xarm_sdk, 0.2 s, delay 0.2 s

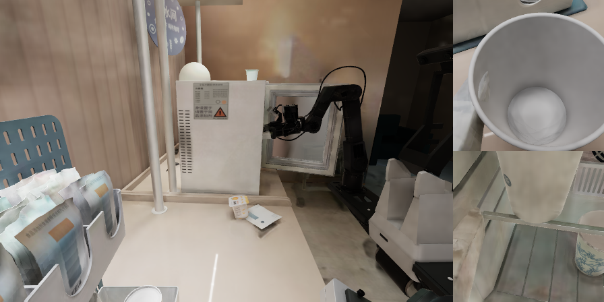R 469 -319 244, 98 9 -17, 9 -100 0, 79. L 498 389 118, 85 -31 -43, -34 -94 1, 71. Camera 559 550 428, 1 -96 -28, -100 -1 0
right.set_servo_cartesian([468.6, -318.8, 244.3, 179.7, -80.4, 5.7])
right.set_gripper_position(686)
left.set_servo_cartesian([497.6, 389.2, 118.2, 179.0, -64.8, -18.8])
left.set_gripper_position(615)

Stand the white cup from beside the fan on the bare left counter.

right.set_servo_cartesian([469.1, -318.2, 244.0, 180.0, -80.3, 5.4])
right.set_gripper_position(683)
left.set_servo_cartesian([506.6, 412.7, 67.6, 179.2, -64.4, -18.5])
left.set_gripper_position(547)
